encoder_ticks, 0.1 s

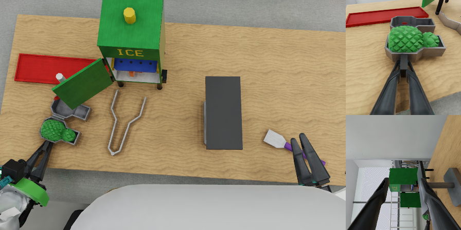R joints 18 -57 27 -31 123 21 -25, 236 -187 190, 96 29 0, 0 0 -100, 41. L joints -8 49 -50 34 -49 -11 -42, 247 279 56, 91 -33 -26, -34 -94 0, 8. Camera 131 24 811, 24 0 -97, 1 -100 0
2253,1398,2358,1699,3450,2289,1760,41,1960,2605,1478,2433,1486,1922,1570,8

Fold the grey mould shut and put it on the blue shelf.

2229,1406,2378,1708,3447,2283,1796,19,1982,2630,1483,2395,1477,1933,1571,0
